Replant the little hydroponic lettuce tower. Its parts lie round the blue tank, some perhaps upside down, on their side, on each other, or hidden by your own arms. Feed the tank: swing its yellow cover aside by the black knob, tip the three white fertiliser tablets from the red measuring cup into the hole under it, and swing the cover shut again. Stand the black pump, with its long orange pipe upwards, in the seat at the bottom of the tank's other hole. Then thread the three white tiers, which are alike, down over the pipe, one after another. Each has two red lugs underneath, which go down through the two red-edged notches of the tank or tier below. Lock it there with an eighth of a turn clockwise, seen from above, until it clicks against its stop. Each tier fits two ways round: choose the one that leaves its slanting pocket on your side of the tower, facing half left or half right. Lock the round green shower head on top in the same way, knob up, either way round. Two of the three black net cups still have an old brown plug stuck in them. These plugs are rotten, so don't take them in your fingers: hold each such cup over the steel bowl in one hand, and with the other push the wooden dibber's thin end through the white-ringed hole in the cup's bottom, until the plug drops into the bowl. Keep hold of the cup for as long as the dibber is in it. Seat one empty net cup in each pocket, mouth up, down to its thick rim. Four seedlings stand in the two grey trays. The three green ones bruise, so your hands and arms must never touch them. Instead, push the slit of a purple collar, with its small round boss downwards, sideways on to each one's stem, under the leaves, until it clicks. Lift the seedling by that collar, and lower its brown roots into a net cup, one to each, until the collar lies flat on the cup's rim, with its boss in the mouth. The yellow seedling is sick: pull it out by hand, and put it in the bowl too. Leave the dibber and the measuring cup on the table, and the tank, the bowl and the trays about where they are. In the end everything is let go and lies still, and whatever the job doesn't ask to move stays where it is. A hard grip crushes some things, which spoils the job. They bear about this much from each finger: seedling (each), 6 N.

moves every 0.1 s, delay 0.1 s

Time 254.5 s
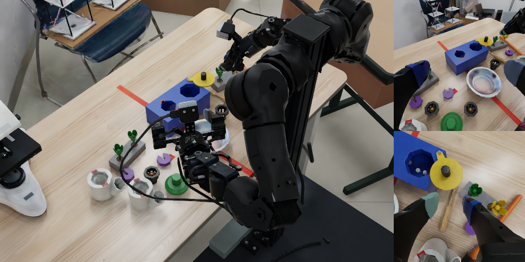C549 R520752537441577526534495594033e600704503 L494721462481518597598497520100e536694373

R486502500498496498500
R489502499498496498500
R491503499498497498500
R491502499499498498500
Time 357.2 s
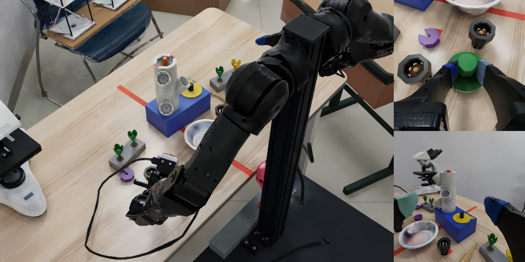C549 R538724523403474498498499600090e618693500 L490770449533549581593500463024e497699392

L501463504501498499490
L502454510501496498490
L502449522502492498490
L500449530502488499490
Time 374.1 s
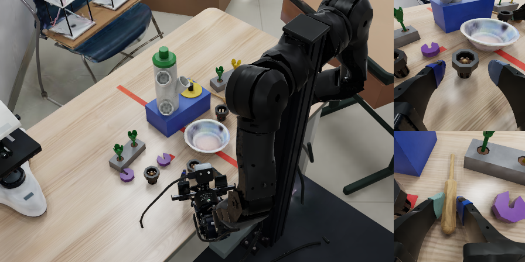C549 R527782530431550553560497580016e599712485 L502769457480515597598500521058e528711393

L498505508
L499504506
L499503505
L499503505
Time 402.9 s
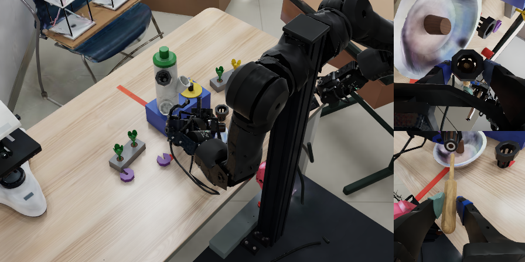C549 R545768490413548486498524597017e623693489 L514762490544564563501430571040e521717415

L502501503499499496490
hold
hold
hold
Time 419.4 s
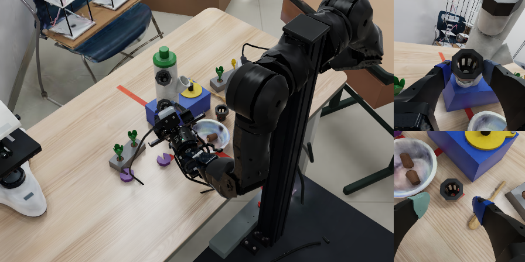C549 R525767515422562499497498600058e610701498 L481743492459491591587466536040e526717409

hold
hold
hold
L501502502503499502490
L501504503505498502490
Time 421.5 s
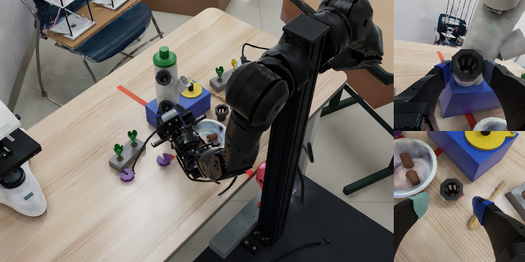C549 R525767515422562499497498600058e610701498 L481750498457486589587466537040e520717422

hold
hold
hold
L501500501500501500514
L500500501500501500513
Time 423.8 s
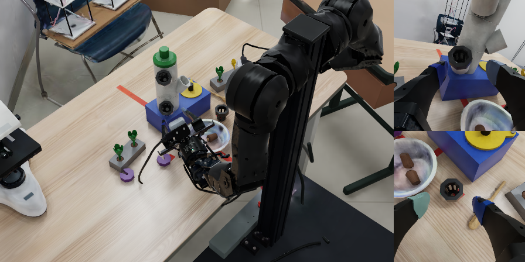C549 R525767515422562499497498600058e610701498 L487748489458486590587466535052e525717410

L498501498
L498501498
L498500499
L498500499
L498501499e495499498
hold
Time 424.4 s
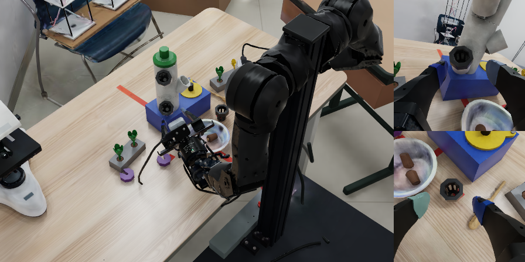C549 R525767515422562499497498600058e610701498 L486748488457486589587466537052e525717409

L502499501
hold
hold
hold
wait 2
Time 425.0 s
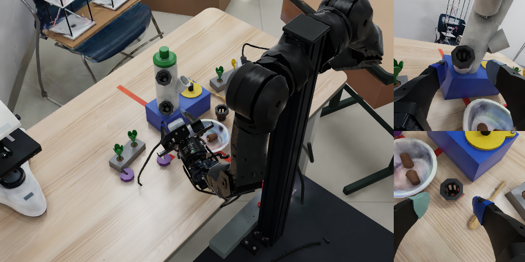C549 R525767515422562499497498600058e610701498 L486748488457487589587466537052e524717409

hold
hold
R494507499
R490512499500499500500
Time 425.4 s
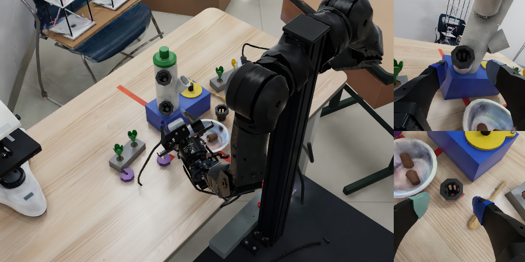C549 R524768515422562499497497600058e609702498 L486748488457487589587466537052e524717409

R488513498
R491511500
R492509499
R494507499
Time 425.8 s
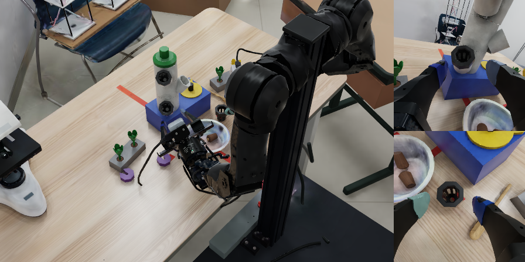C549 R521772514422562498496498600058e605705498 L486748488457487589587466537052e524717409

R494506499
R496505500
R496505499
R495505499
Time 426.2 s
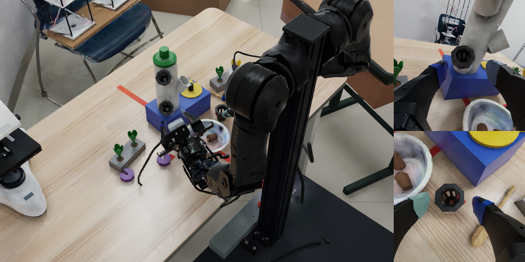C549 R519775514422562498496498600058e602706498 L486748488457487589587466537052e524717409

R495504499
R497502500500499501460
R499501500500499501460
R500501500500500500460
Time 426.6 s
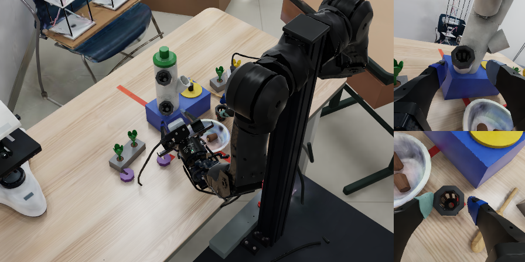C549 R518776514422562498495498600043e601707497 L486748488457487589587466537052e524717409

R500500499500500500461
R500500499500500500461
R500500499500500500461
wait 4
R500493501 L498494487495500501500
R501487501 L496488474491500502500
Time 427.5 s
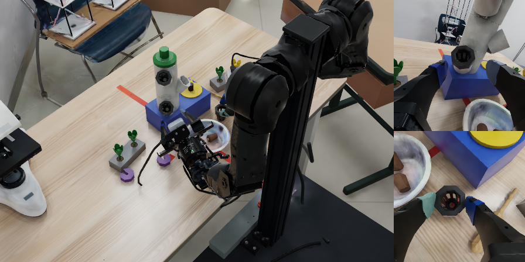C549 R517776514421562497495498600040e601707498 L486748488457488590587467537052e524716407

R502483501 L496483465489500503500
R503489502 L498487477493500502500
R500483501500502502490 L499486478493500502500
R498476501499504504490 L498486473489501502500
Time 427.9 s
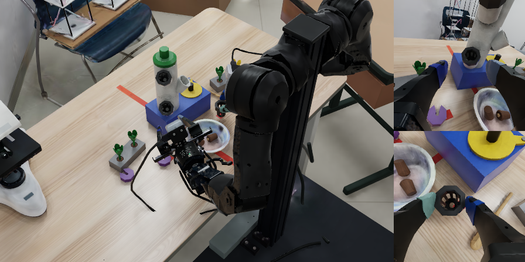C549 R517770514421561498495498600040e604705498 L484743477458497591588475540052e525711393

R497470501499504505490 L496483465488501503500
R498481500500502503490 L498488479493501502500
R496485499499504505490 L500489479492500502500
R495485498497507508490 L498486473490500502500
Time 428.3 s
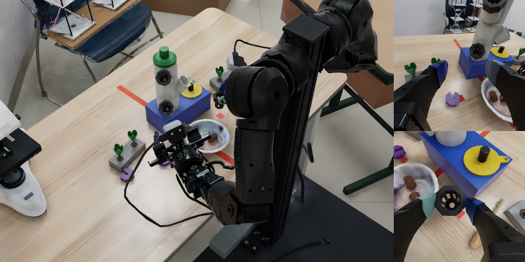C549 R516762514418557501500499600040e607704497 L483738467459508591589483542052e525703381

R493482498497508510490 L497483466488501503500
R494488497498505506490 L499489479492501502500
R495488498498505506490 L499489479492501502500
R494484499497507508490 L498487472489501502500
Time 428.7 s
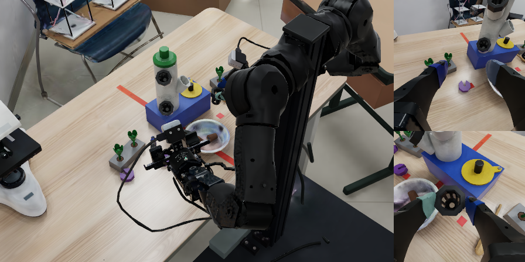C549 R514756514413549507509502600040e608704494 L482733457459519589590492543052e524692372

R493482498497509510490 L496484466487501503500
R495488498498505507490 L499490479492501501500
R494485498497507508490 L501497492497500500500
R491478499497511512490
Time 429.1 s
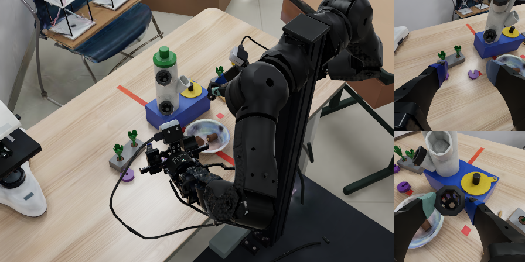C549 R511751513409540514518506598040e609705491 L481728448459528587590500543052e522680366

R489473496496512515490
R490474497496512514490
R490474497496513514490
R489473496496512514490
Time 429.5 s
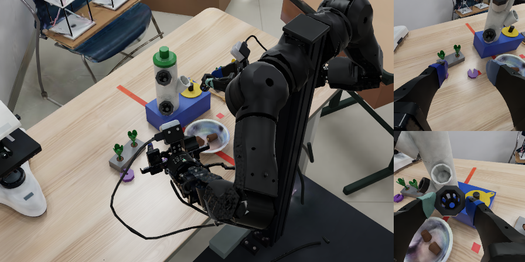C549 R506741513407523529533516593040e608708484 L481728447459528587590499543052e522679366

R493484496497507509490
R494486497498506508490
R495486498498507508490
R494485497497507508490
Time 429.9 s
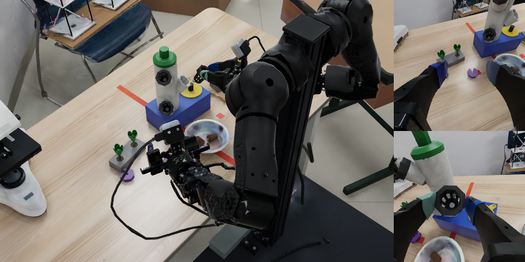C549 R503733512409511539541524588040e605710478 L481728447459529586590499543052e522679366

R496490498498504505490
R495498498499502503490
R494502500500502502490e491504493
R493506500499501501490
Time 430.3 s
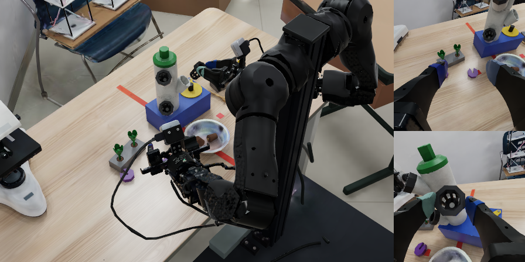C549 R501730512411506544544528585040e603711475 L481728447459529586590499543052e522679366

R493504501499501502490
R493504502
R493504501500501502490
R495502501
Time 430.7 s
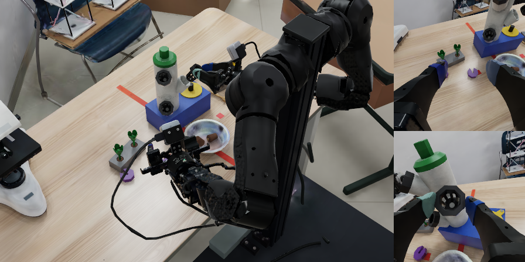C549 R498732512411505546545530584040e600713473 L481728447459529586590499543052e522679366

R497501499
hold
hold
hold
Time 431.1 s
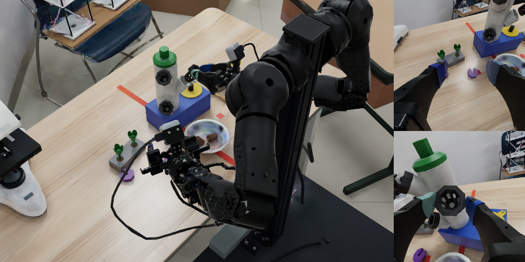C549 R497732512411504546545530584040e598713473 L481728447459529586590499543052e522679366

hold
R498502502499499500490
R498505504498498500490
R499504504
R499504502
R497503500499500501490
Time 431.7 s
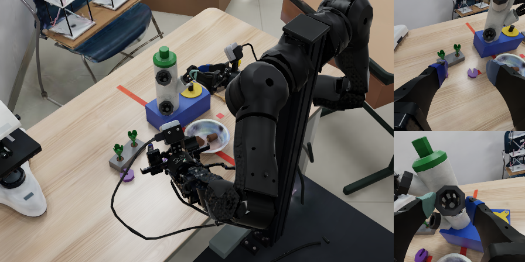C549 R496733512411504545543532584040e597713474 L481728447459529586590499543052e522679366

R496505499
R496505500
R495506500
R495505500
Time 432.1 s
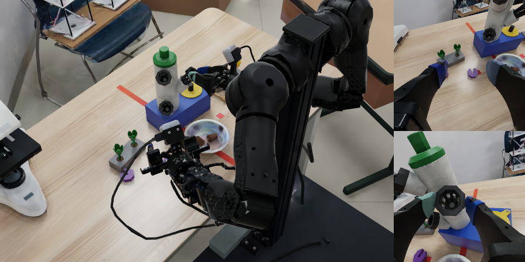C549 R495735512411504545544533584040e596714474 L481728447459529586590499543052e522679366

R496504500
R496504500e497501507
R495505500e496501508
R496504499
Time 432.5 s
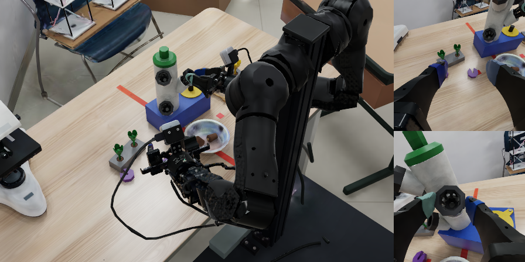C549 R493737512411504545544534583040e594714475 L481728447459529586590499543052e522679366

R496504500
R496505500
R496506500
R496505500
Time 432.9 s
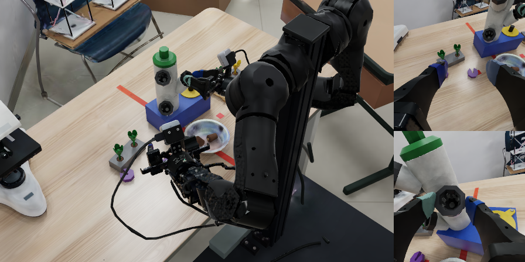C549 R492739512411504545544533584040e592715476 L481728447459529586590499543052e522679366

R498503500
hold
hold
hold
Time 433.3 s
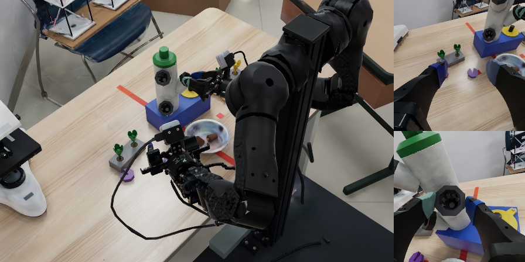C549 R491740512411504545544533584040e591715476 L481728447459529586590499543052e522679366

R499500500500500499514
R499500500500500499513
R500499500501500500512
hold
hold
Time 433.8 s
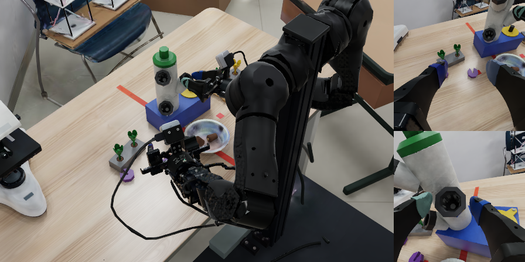C549 R491740512411504545543532584052e592715476 L481728447459529586590499543052e522679366

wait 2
R509497498
R515495496
R515496497500501500500
R512497497
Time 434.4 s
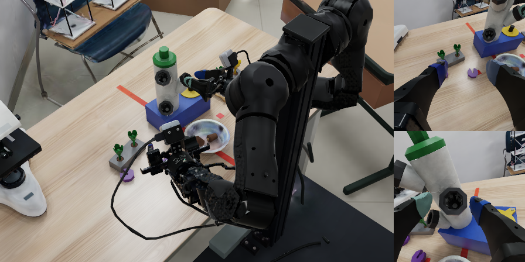C549 R494738511411504545543533584052e594714475 L481728447459529586590499543052e522679366

R511495497
R511496497
R509497498
R508498498
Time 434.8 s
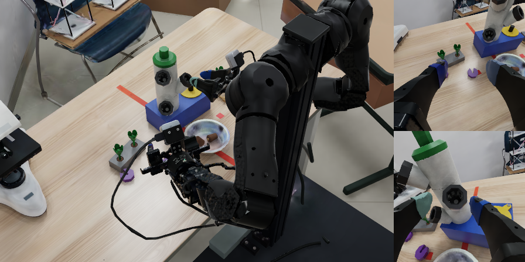C549 R497736509411504545544533584052e598713474 L481728447459529586590499543052e522679366

R508498498
R508498498
R507497499
R505498500
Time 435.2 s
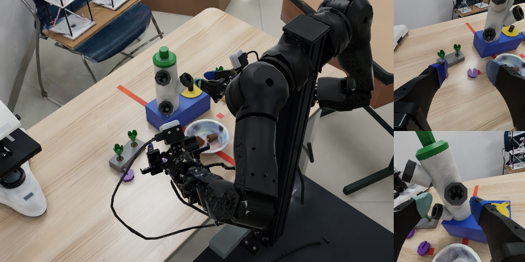C549 R500736508411504545544533584052e601712473 L481728447459529586590499543052e522679366

R503500501
R501500501
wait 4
R511505512500503497496
R520511522501506493500
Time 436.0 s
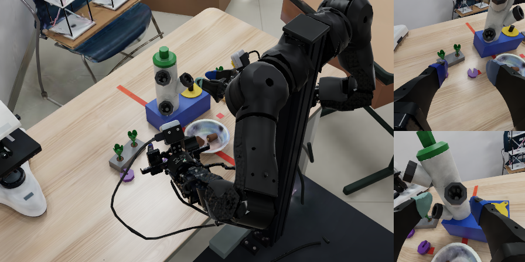C549 R501736509411504546544532584051e602712473 L481728447459529586590499543052e522679366

R525514528502508491500
R524513526501507492500
R525513527501507492500
R525514527501508491500
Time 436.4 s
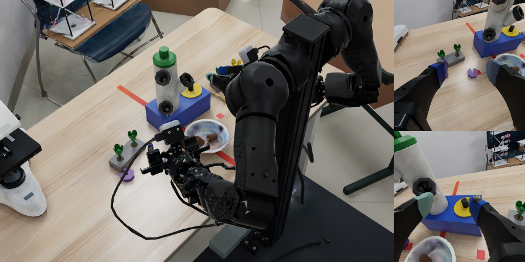C549 R511741519417512554555525579049e606710475 L481728447459529586590499543052e522679366

R524514526501508491500
R524514526501507492500
R525515527502507492500
R517512517501505494500
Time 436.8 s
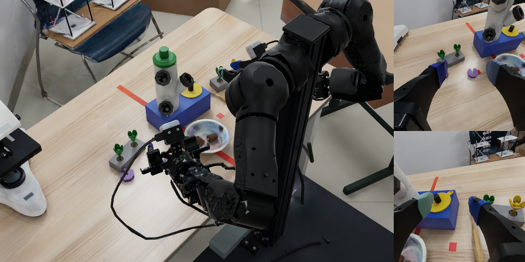C549 R521745530425519563566517574049e608708476 L481728447459529586590499543052e522679366

R517511516500505494500
R520513521500506493500
R526515528501508491500
R525514528502508491500
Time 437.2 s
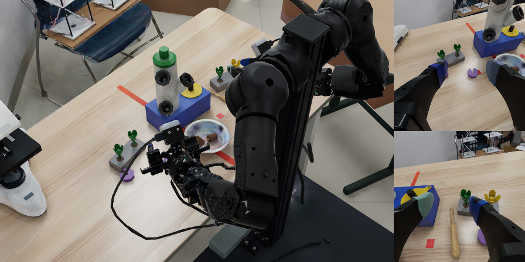C549 R529750538432525569572510568049e610708478 L481728447459529586590499543052e522679366

R523513526502507492500
R519511523501506493500
R515509519501505495500
R505508515500503497500
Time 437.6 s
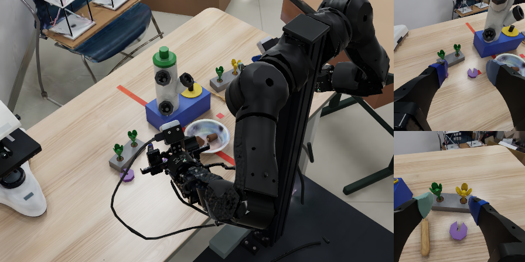C549 R538755547441530575579501562049e610707480 L481728447459529586590499543052e522679366

R498509512
R495508510
R496508508
R496507506
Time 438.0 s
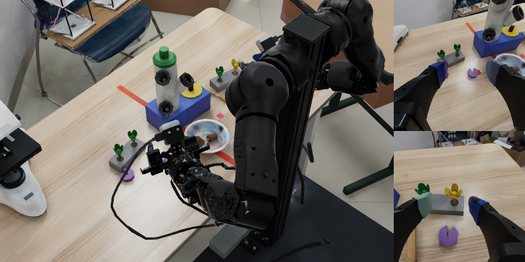C549 R539758552444532576580498560049e607709482 L481728447459529586590499543052e522679366

R496506505
R495506504
R496506504500500500500
R496504503
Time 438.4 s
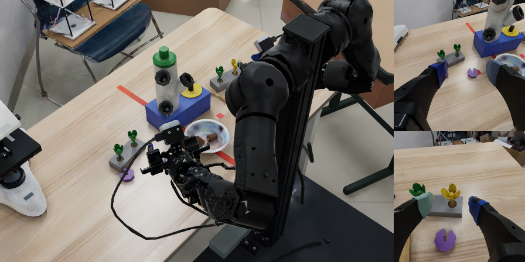C549 R538760555444532577580498560049e605709484 L481728447459529586590499543052e522679366

R497503501
R497501499
R498501499
R498501499
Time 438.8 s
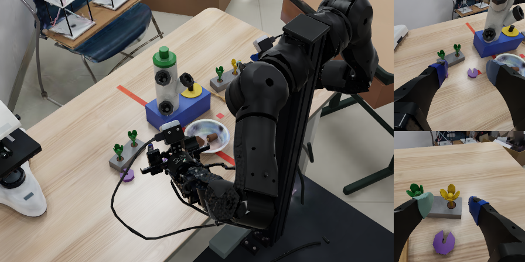C549 R538760555444532577580498559049e604710484 L481728447459529586590499543052e522679366

R498501499
hold
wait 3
R495506506500497499500
R492510510499495498500
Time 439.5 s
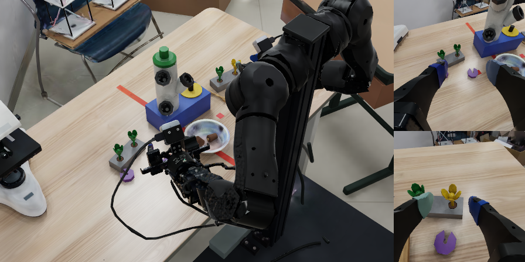C549 R537761555443532576580498560049e603710485 L481728447459529586590499543052e522679366

R493509513500495498500
R494508511500497499500
R495507508
R495506506
